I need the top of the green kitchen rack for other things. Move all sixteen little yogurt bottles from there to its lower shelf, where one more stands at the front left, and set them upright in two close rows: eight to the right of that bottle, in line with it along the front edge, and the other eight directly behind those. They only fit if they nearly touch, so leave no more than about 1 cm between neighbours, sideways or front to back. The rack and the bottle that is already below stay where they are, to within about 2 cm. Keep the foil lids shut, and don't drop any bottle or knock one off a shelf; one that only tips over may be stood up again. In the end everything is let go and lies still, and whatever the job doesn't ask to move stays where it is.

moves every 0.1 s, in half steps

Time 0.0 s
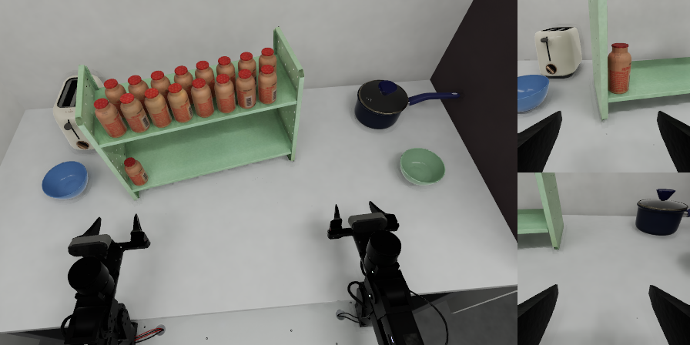C557 R555690344493523597600499507088 L407683335490514598599501510088

R497486501 L500494500
R495472502 L500486500
R487434503502500501460 L502470501500500500460
R484406505502500501460 L504454502500500500460
R473384509502500501469 L504436505500498500469
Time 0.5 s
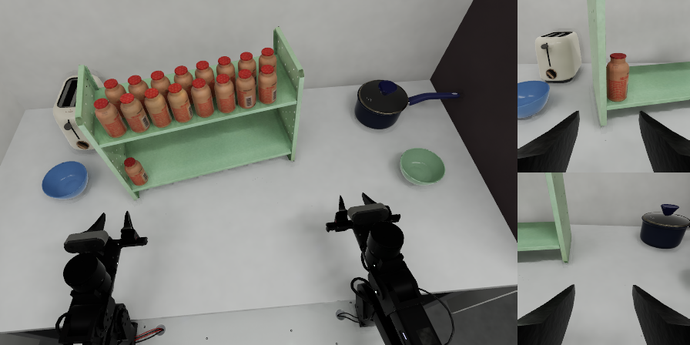C557 R551679345490522597599499510055 L407679336490514599600501510055

R463380510502500501488 L504426506500496500488
R446386513502500501500 L507416508500492500500
R437392517504500502500 L510414512500490500500
R422404521504500502500 L512414515500488500500
R414410523505498503500 L513416518500488500500
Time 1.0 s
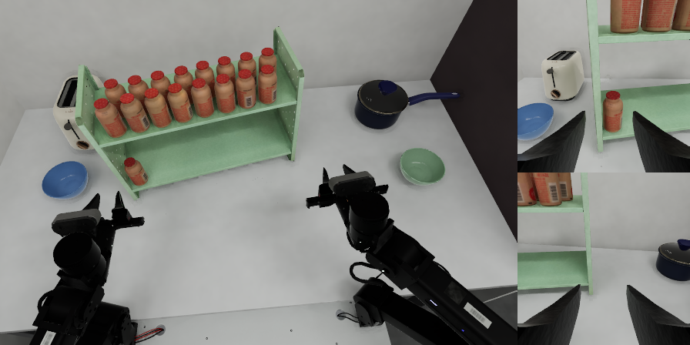C557 R533650348484520597599499516044 L411657339486514598599501514043

R403420527505498503500 L517416520500488500500
R396424528507498504500 L519418521498486499500
R389434528507496504500 L521420524498486499500
R387438528507496504500 L523422525500488500500
R384440528505496503500 L527428527499490502500
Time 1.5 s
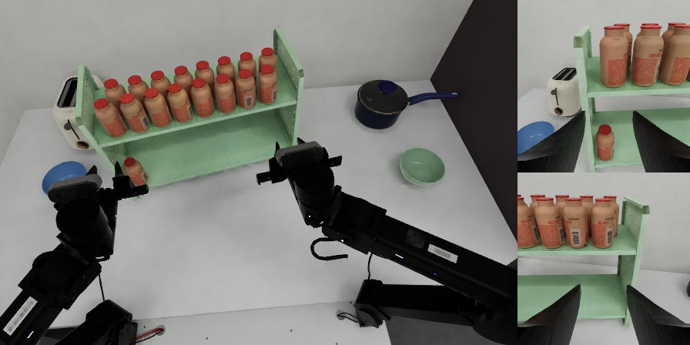C557 R506635355478516596598499522044 L417637344478513597598501522043

R382442529505496503500 L528430528499490502500
R384444528 L527440527497492501500
R387448528504498500500 L524448523
R405458523 L520462519
R420470520 L517470515
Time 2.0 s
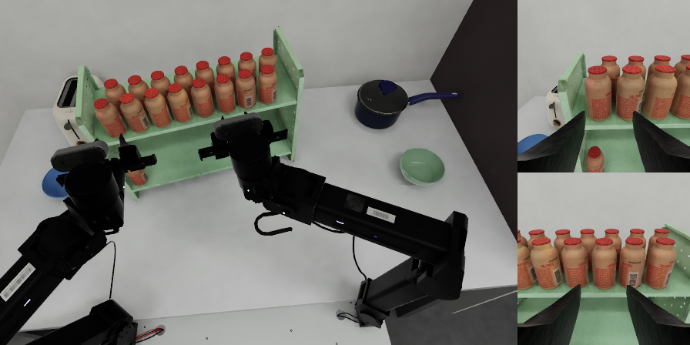C557 R479622361475512596597501525044 L423623350474514596597501526043

R448482514 L512482511
R466494510 L510488507
R486500506 L504496505
R494504504
R498506504
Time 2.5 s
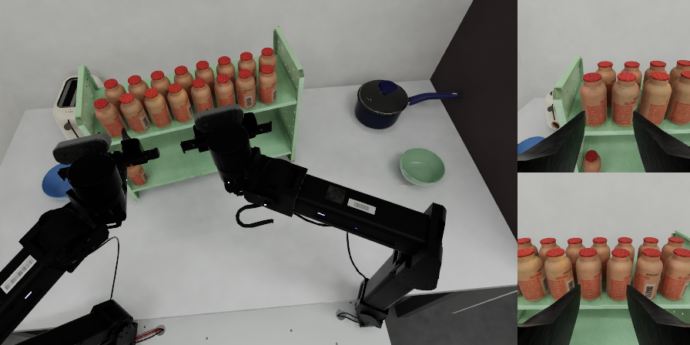C557 R474619362475512596597500525044 L424621351474514596597501526043

R498506504
R498508504
R499506502
hold
hold
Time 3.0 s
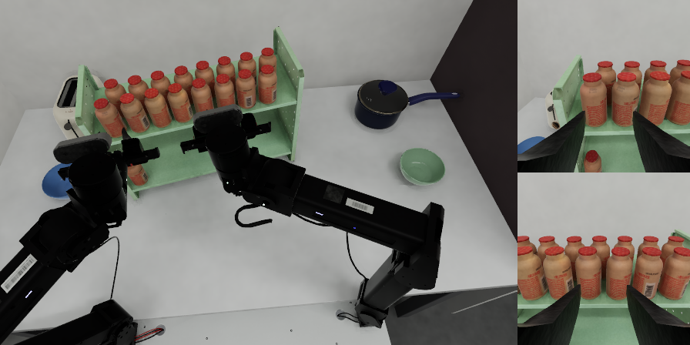C557 R473620363476512596597499525044 L424621351474514596597502526043

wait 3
R482504513 L485504512500494500500
R464508526500498500500 L468508527500490500500
R452510545 L463508546503492499500
R453506557500496500500 L464508558503496499500
R463500564 L473506567
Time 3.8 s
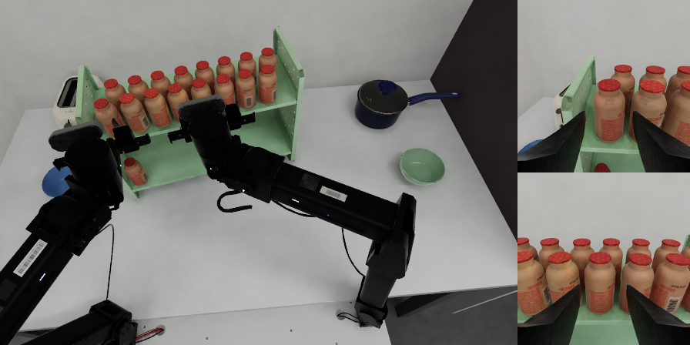C557 R465622372476513596597499525044 L416623360466514593594501534043

R469500565 L479502568
R476502560 L484496562
R480504553 L486494554
R484504537 L490494537
R488502523 L493494526
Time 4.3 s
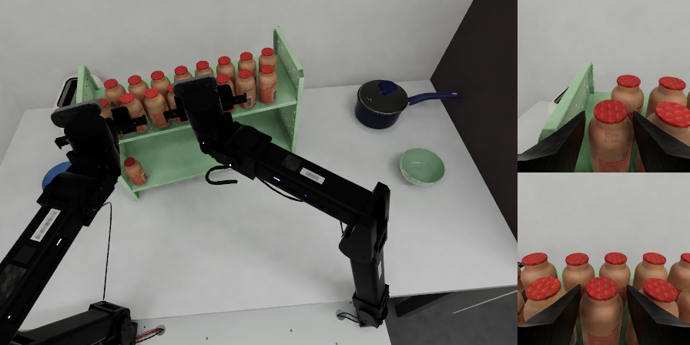C557 R461622385476513596597499525044 L412624372467515593594501533043

R493502510 L497494514
R494502504 L501494507
R496502500 L501496503
R496502500 L501496503
R497502501
R497502501
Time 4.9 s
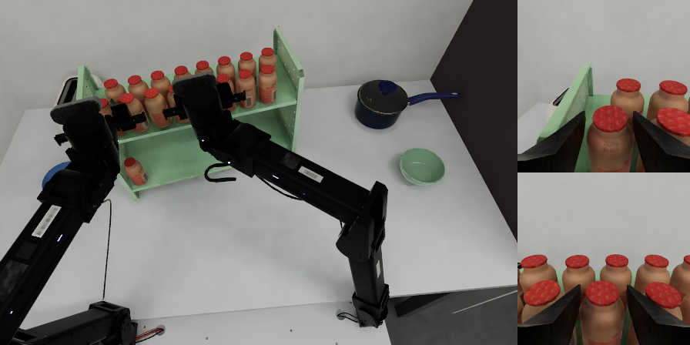C557 R461622385475513596597499525044 L411624374468515593595501533043

R497502501
hold
hold
hold
hold
R500500500500500500480 L500500500500498500480
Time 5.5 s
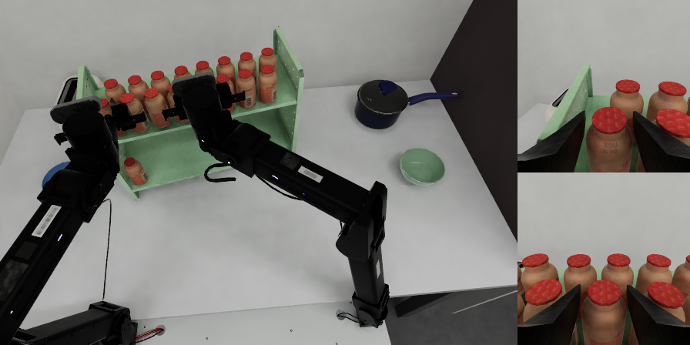C557 R460622385474513596597499526044 L411624374468514594595501532043

R500500500500500500480 L500500500500498500480
R502488492500500500487 L502488492500500500488
R505478487502500501487 L506478485500500500488
R517474455501500503487 L514474451500500500488
R530470423 L521476419
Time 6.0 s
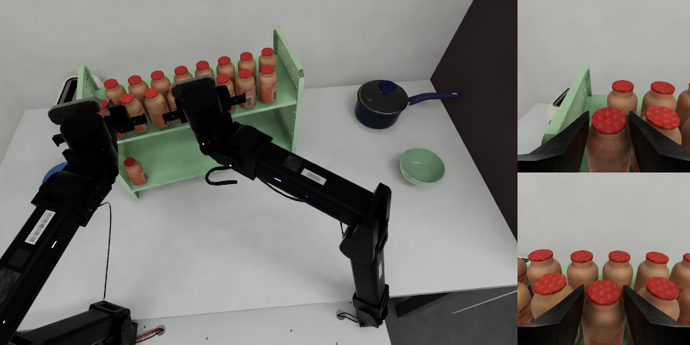C557 R461621380474515595596497527037 L414620368469515594595502531036

R543490412503500504490 L530506410501494498490
R549516417502498505490 L537538420500490500490
R551564449502496505490 L544584453498482499490
R551592479503492508490 L545608478501476498490
R545606500504488509490 L545620500504470497490
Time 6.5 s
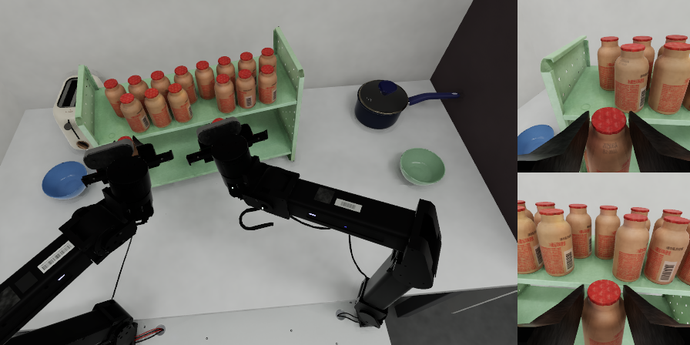C557 R473638366469516594595496532037 L426637356461516591592505539036

R538604508504484509490 L543616508506468496490
R525598522505482512490 L529614522507466495490
R515596532505480512490 L519614532507466495490
R490584555506484510490 L492604554507470495490
R468572571507486508490 L471592570507476495490
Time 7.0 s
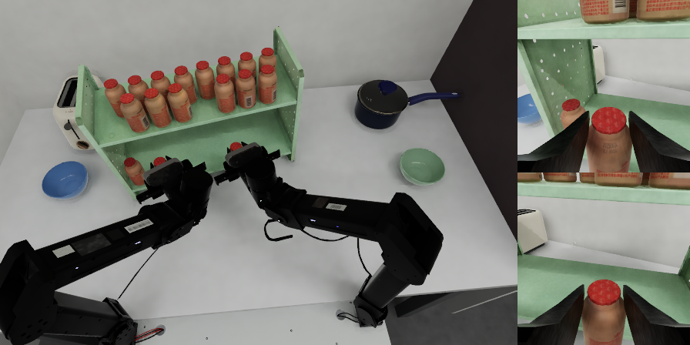C557 R477667375458518589590497543037 L431666365442515580581505558036

R455542571507490508490 L456560572509484496490
R454516564506494510490 L461540568505492498490
R466492545508496511490 L471518548
R476490530507498508490 L479510532
R488486514506500505490 L493502514
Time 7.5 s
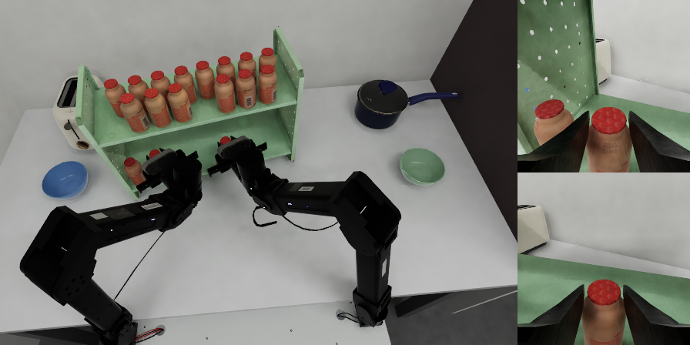C557 R470675386454515587588499547037 L423674377437514577578503563036

R496486507 L497500505
R499486502
R499486502
R501486503
R501486503
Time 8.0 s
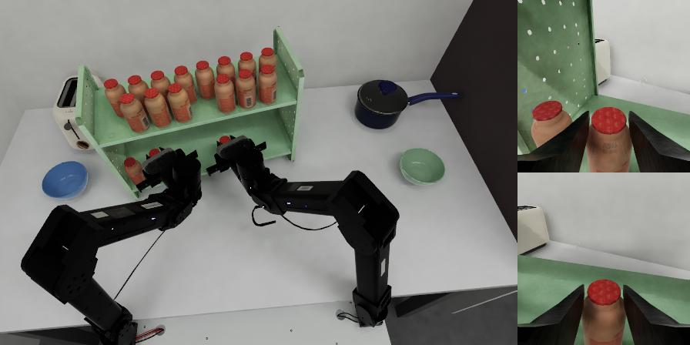C557 R469675387454515587588499547037 L423674378438514577578503563036

R499488502
R500490500
R500494500
hold
hold
R492498516 L489500512
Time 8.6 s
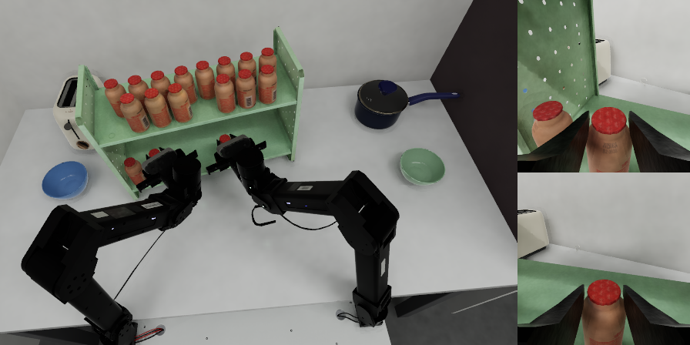C557 R469673387454513588589499547037 L423674378437514577578503563036

R483500529 L477502527
R476508542 L468504540
R473518544 L466506545
R477516536 L476506537
R481514524 L484504528
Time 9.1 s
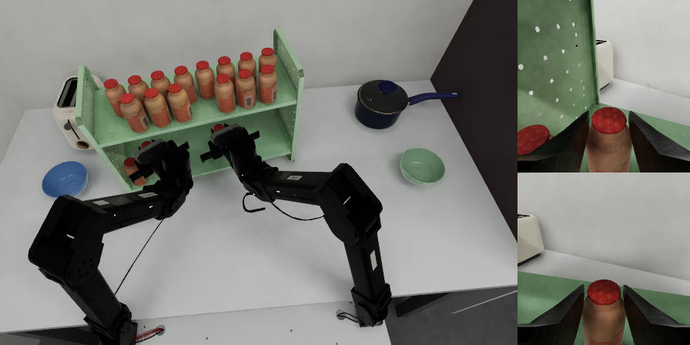C557 R464673397455512589589500545037 L416675386436514576577503564036

R489516512 L493506514
R494520504 L496508507
R496516498 L501508503
R496510498 L502506501
R496508498 L500504500
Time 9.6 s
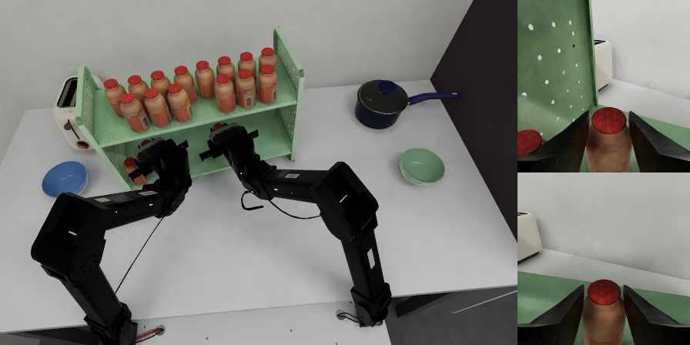C557 R464674398455512588589500545037 L415676387437514576577502564036

R496508498 L500504500
R497508496 L500504500
R496508498 L500504500
R498508499
R499506497
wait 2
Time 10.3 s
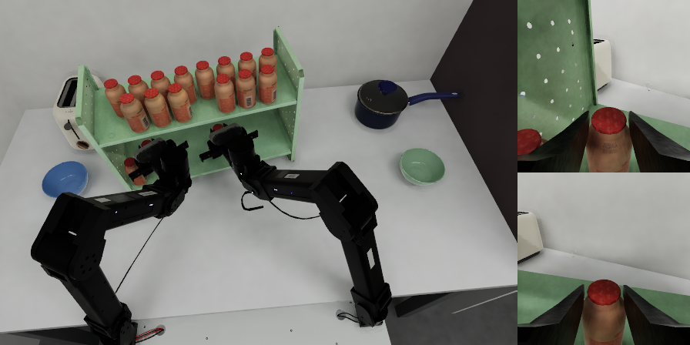C557 R464675398455512588589500546037 L415676387437514577578502563036

hold
hold
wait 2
R500502500498500499514 L500502500500500500514
R500502500498500499507 L500500500500500500508
R506494488 L510494489500500500505
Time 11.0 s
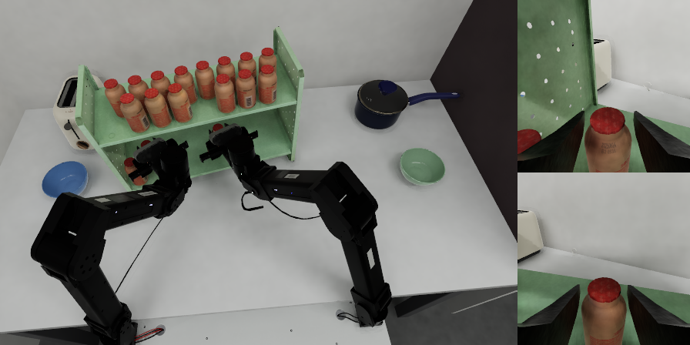C557 R464675398454513588589500546046 L415676387437514577578502563045

R515486476 L517486480
R533478440 L543482448
R551476414 L561484421
R568456402 L581474404500504500500
R581438404503506504500 L584464402500508500500
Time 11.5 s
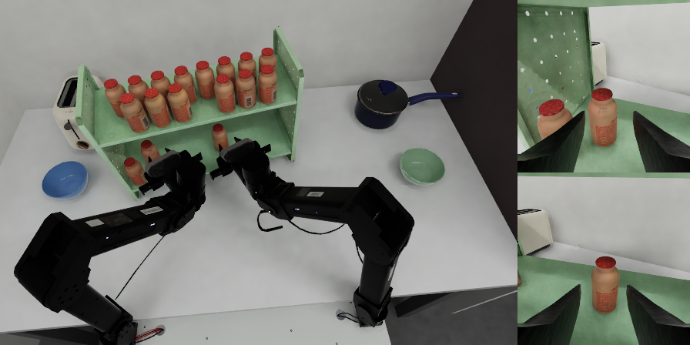C557 R474669379453514587588499547044 L430670372441514579580502560044

R587410439501510503500 L581432425500516500500
R589396471500510500500 L575408451497520501500
R587388502498510499500 L565382484500522500500
R581386517496510498500 L558376501499524502500
R574388522496506498500 L553376516495522504500
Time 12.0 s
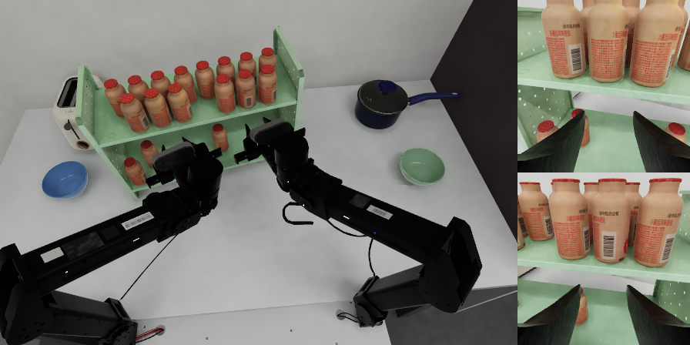C557 R491644375459511590591500541044 L445648365454513588589499546044

R573390524496506498500 L553376518495522504500
R558406532 L540400527495514506500
R542422537 L529422535495510506500
R518460536 L511460535495504506500
R502486530 L500482531
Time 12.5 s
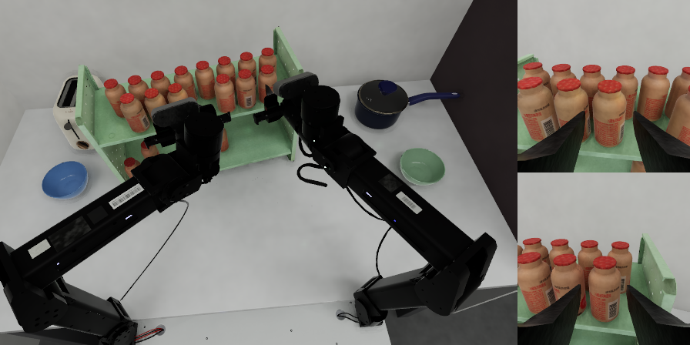C557 R503622384461512591592501539044 L453624373463514592593501537044

R496500516 L497498519
R502496505 L501500507
R504492502
R504492502
R504494502
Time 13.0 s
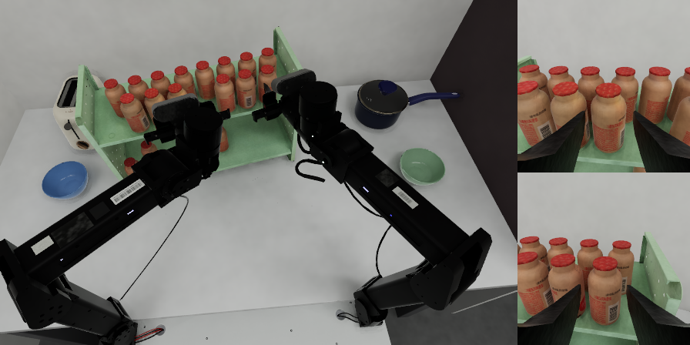C557 R503623385461513591592501539044 L453624374463514592593502537044

R504494502
R502496501
hold
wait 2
R494500515 L494498515
R487498529 L487498529
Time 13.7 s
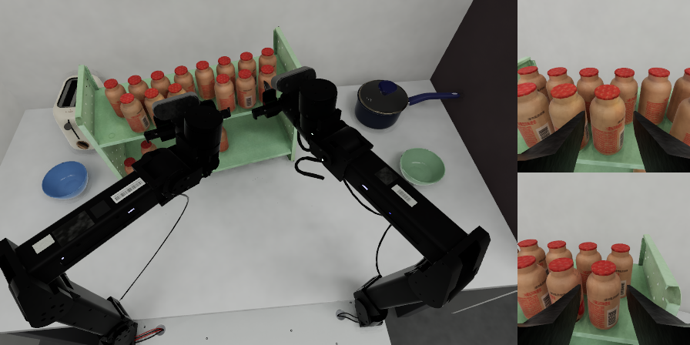C557 R503622386461513591592501539044 L453624375463515592593502537044

R481500542 L481498542
R479498545 L481496546
R485498537 L487498538
R489498526 L490498529
R494496512 L497498514
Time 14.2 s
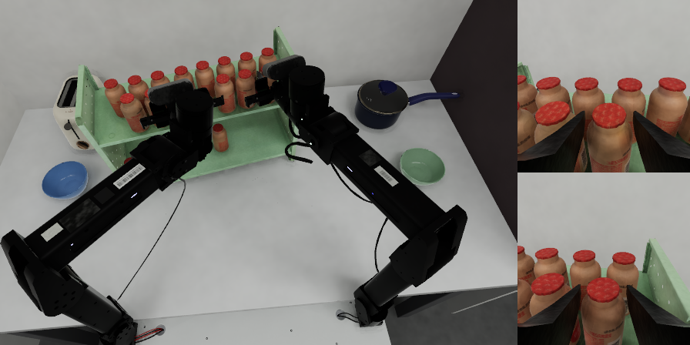C557 R499622395461514591592501539044 L449624384463515592593503537044

R497496505 L496498507
R501496503 L499498502
R502496501
hold
hold
hold
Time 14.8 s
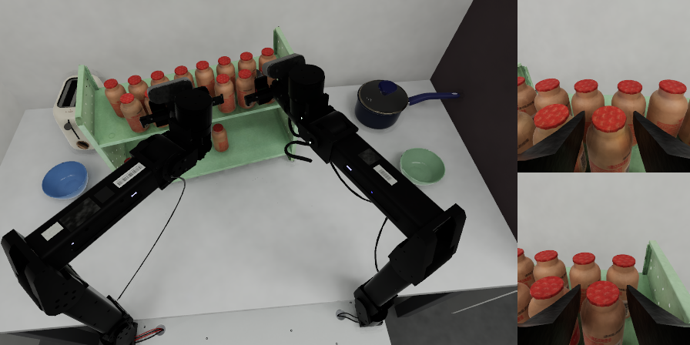C557 R499622396461513591592501539044 L449624384463515592593502537044

hold
hold
R500500500499500497480 L500500500502500501479
R500500500499500497480 L500500500500500500479
R503490495498502499488 L501488494500500500488
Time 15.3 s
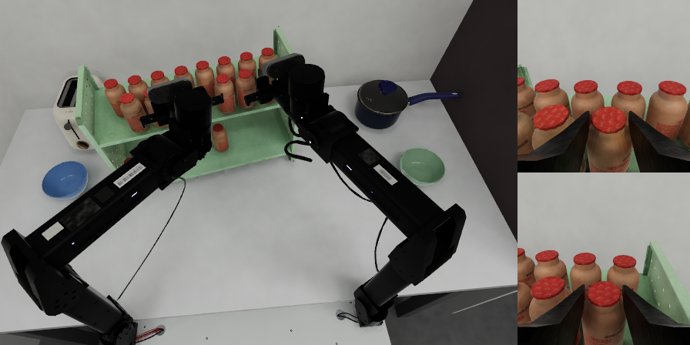C557 R498622396461513591592500539036 L449624385463514592593503537035

R505478487500500500488 L505478487500500500488
R520474456500502500489 L517474457501500498488
R533472427 L526476428
R533492414504506502490 L527500413504500497490
R529522416504510502490 L522526413504502497490
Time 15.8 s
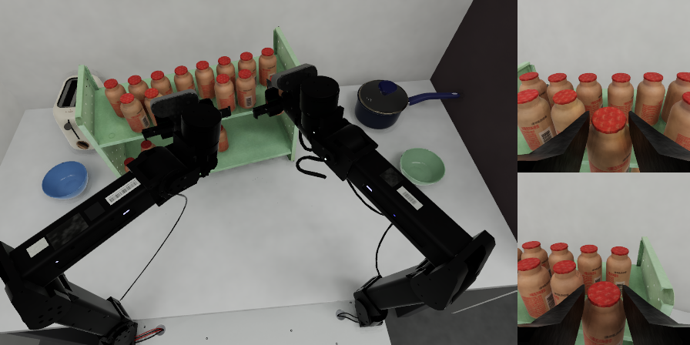C557 R503619384462514591592499538036 L454621374466515593594503534035

R506570440502520501490 L511572438503508499490
R491594461504530505490 L502600461504514497490
R480610481504540505490 L493616483505520496490
R482610491506546505490 L496616494505528494490
R485604512507548508490 L494610515506528492490
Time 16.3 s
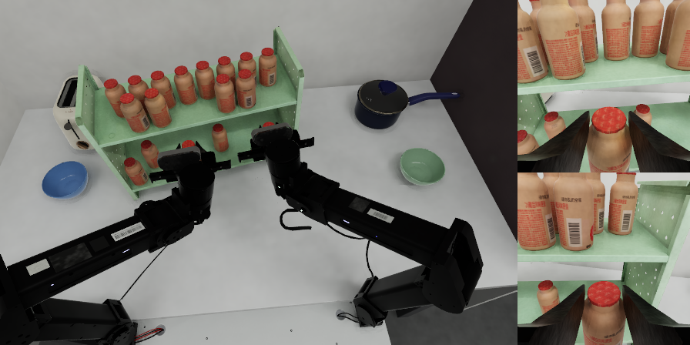C557 R498649375486516598599495515036 L454651365480516597598505520035

R488604528507548508490 L498608530505530494490
R497588559507540508490 L500592556505526494490
R505576581507534508490 L502578575507522495490
R510546586507522508490 L504548581508514493490
R512526578507514508490 L505528574507510495490
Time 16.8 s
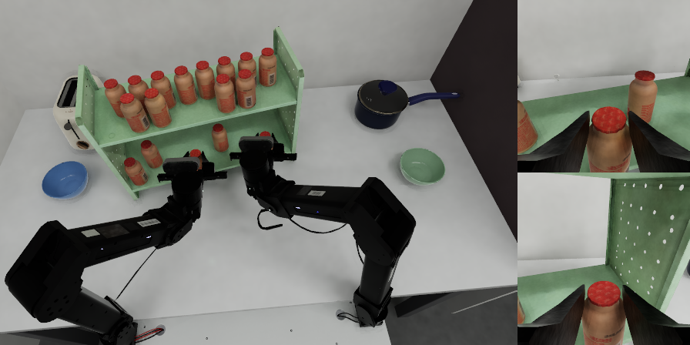C557 R497671391511514598599495489036 L452674379495518598600504504035

R506506555505506507490 L506504555509506496490
R501502538504502505490 L503494538509504496490
R498496517 L503488517506502496490
R496494507 L503490508
R499492502 L504488502
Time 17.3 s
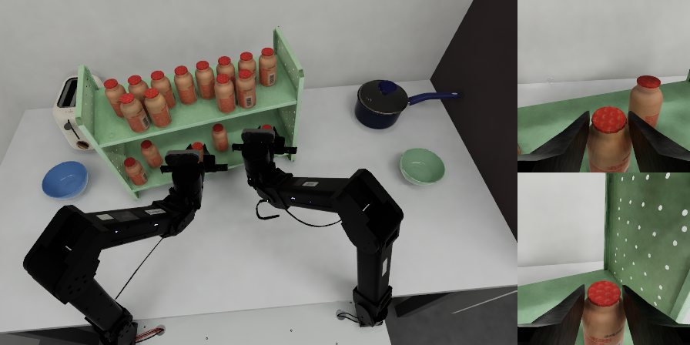C557 R498673397513513598599497487036 L453676385497516599600502502035

R499492502 L502490501
R497492501 L502490501
R497492501 L502490501
R499494502 L502490501
L502492501
L502494501
